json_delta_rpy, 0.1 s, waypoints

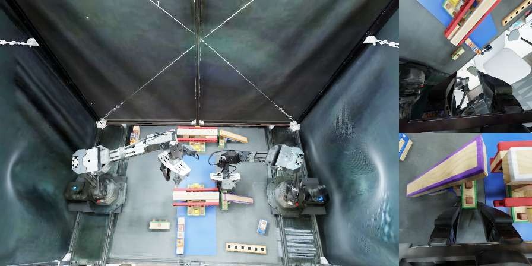R 17 -144 28, -62 -1 -79, -1 100 0, 31. L -6 101 289, -46 4 -89, -61 -74 28, 45. Camera -248 -11 1233, 45 0 -89, 1 -100 1

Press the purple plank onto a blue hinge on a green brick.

{"right": {"position": {"x": 2.6, "y": 0.6, "z": -6.6}, "rotation": {"roll": 0.3, "pitch": -0.6, "yaw": 0.0}, "grip": 0.00}, "left": {"position": {"x": 0.9, "y": 0.1, "z": 0.1}, "rotation": {"roll": -0.2, "pitch": 0.0, "yaw": 0.0}, "grip": 0.68}}
